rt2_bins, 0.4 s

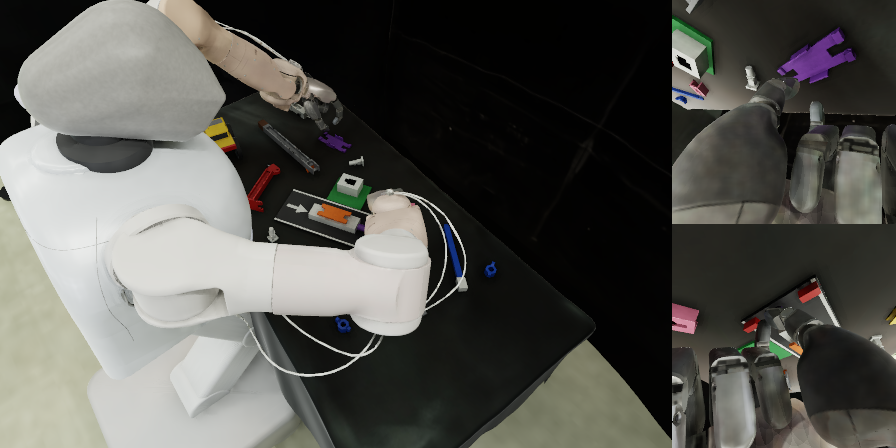R 475 -98 45, 8 9 -99, -74 -66 -12, 1, tips -38 -92 192, -37 -97 190, -22 -78 97, -3 -80 91, 16 -85 80. L 602 259 64, 8 -25 -96, 96 27 1, 26, tips -43 79 195, -42 114 195, -25 78 97, -3 80 93, 15 86 83. Camera -18 -594 950, 36 49 -79, 80 -61 -1

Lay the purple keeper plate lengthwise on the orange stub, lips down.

0 128 128 128 128 128 128 247 128 128 128 128 128 128 128 128 128 128 128 128 128 128 128 129 125 119 128 128 128 101 122 117 131 123 143 131 128 128 128 128 128 128 128 128 128
